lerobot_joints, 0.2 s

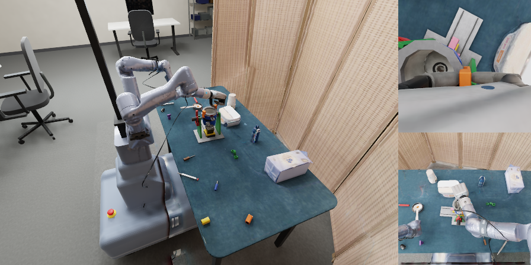R joints 97 -78 22 -90 27 54 -73, 492 41 206, -11 25 -96, 92 40 0, 14, tips -6 111 104, -24 128 132, -28 82 82, -48 88 81, -64 89 70. L joints -63 -93 1 -65 -71 92 49, 245 501 39, -29 1 -96, 7 100 0, 26, tips -17 107 107, -2 130 135, 8 89 66, 27 85 67, 45 85 61. Camera 66 -923 873, 24 73 -65, 95 -32 -1
{"right_j1.pos": 96.8, "right_j2.pos": -77.9, "right_j3.pos": 22.2, "right_j4.pos": -90.0, "right_j5.pos": 26.7, "right_j6.pos": 54.0, "right_j7.pos": -72.8, "right_grip.pos": 13, "right_thumb_x.pos": -6.0, "right_thumb_y.pos": 111.1, "right_thumb_z.pos": 103.7, "right_index_x.pos": -24.0, "right_index_y.pos": 127.8, "right_index_z.pos": 132.0, "right_middle_x.pos": -28.0, "right_middle_y.pos": 81.9, "right_middle_z.pos": 82.0, "right_ring_x.pos": -47.9, "right_ring_y.pos": 87.6, "right_ring_z.pos": 81.0, "right_little_x.pos": -64.2, "right_little_y.pos": 89.4, "right_little_z.pos": 69.9, "left_j1.pos": -63.4, "left_j2.pos": -93.0, "left_j3.pos": 1.3, "left_j4.pos": -64.8, "left_j5.pos": -70.5, "left_j6.pos": 91.8, "left_j7.pos": 48.8, "left_grip.pos": 26, "left_thumb_x.pos": -16.8, "left_thumb_y.pos": 106.6, "left_thumb_z.pos": 106.7, "left_index_x.pos": -2.1, "left_index_y.pos": 129.6, "left_index_z.pos": 134.5, "left_middle_x.pos": 8.2, "left_middle_y.pos": 88.7, "left_middle_z.pos": 66.3, "left_ring_x.pos": 27.2, "left_ring_y.pos": 85.4, "left_ring_z.pos": 67.2, "left_little_x.pos": 45.0, "left_little_y.pos": 84.7, "left_little_z.pos": 60.8}

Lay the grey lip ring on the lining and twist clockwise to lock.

{"right_j1.pos": 98.5, "right_j2.pos": -79.2, "right_j3.pos": 22.5, "right_j4.pos": -89.3, "right_j5.pos": 29.3, "right_j6.pos": 58.0, "right_j7.pos": -72.2, "right_grip.pos": 0, "right_thumb_x.pos": -6.1, "right_thumb_y.pos": 110.9, "right_thumb_z.pos": 104.2, "right_index_x.pos": -24.0, "right_index_y.pos": 127.7, "right_index_z.pos": 131.9, "right_middle_x.pos": -28.0, "right_middle_y.pos": 81.9, "right_middle_z.pos": 82.0, "right_ring_x.pos": -47.9, "right_ring_y.pos": 87.6, "right_ring_z.pos": 81.0, "right_little_x.pos": -64.2, "right_little_y.pos": 89.4, "right_little_z.pos": 69.9, "left_j1.pos": -63.4, "left_j2.pos": -93.0, "left_j3.pos": 1.3, "left_j4.pos": -64.8, "left_j5.pos": -70.5, "left_j6.pos": 91.8, "left_j7.pos": 48.8, "left_grip.pos": 31, "left_thumb_x.pos": -16.8, "left_thumb_y.pos": 106.6, "left_thumb_z.pos": 106.7, "left_index_x.pos": -2.1, "left_index_y.pos": 129.1, "left_index_z.pos": 134.4, "left_middle_x.pos": 8.2, "left_middle_y.pos": 88.7, "left_middle_z.pos": 66.3, "left_ring_x.pos": 27.2, "left_ring_y.pos": 85.4, "left_ring_z.pos": 67.3, "left_little_x.pos": 45.0, "left_little_y.pos": 84.7, "left_little_z.pos": 60.8}
